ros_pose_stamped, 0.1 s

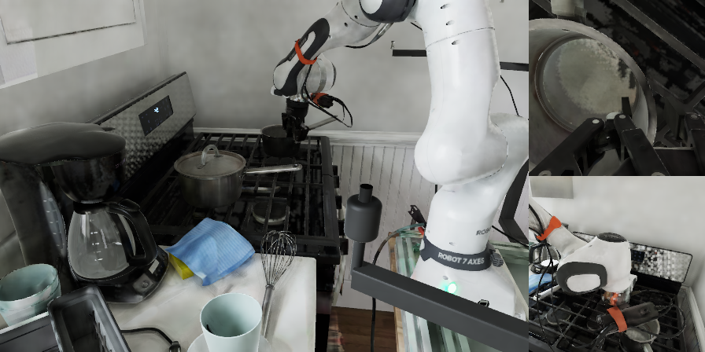R 421 -517 92, 11 -13 -99, -66 73 -17, 37. Camera 215 723 543, 22 -88 -42, -97 -24 0
pose: {position: {x: 0.4208, y: -0.5166, z: 0.0917}, orientation: {x: -0.359, y: 0.929, z: -0.080, w: 0.031}}
gripper: {position: 0.0367}

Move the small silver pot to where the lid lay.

pose: {position: {x: 0.4166, y: -0.5120, z: 0.0914}, orientation: {x: -0.359, y: 0.930, z: -0.077, w: 0.032}}
gripper: {position: 0.0369}
